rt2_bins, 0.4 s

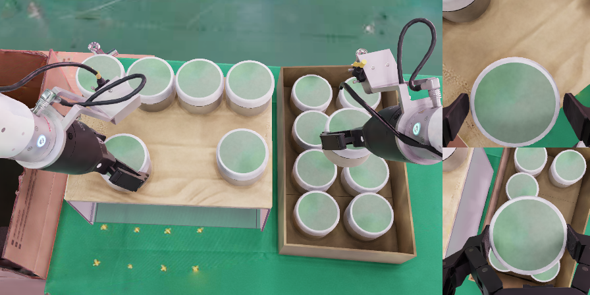R 572 -173 252, 42 11 -90, 27 -96 0, 84. L 519 199 229, 26 -22 -94, -64 -77 0, 96. Camera 235 28 969, 39 1 -92, 4 -100 0

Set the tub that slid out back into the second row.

0 126 130 130 128 129 130 70 128 128 128 128 128 128 0
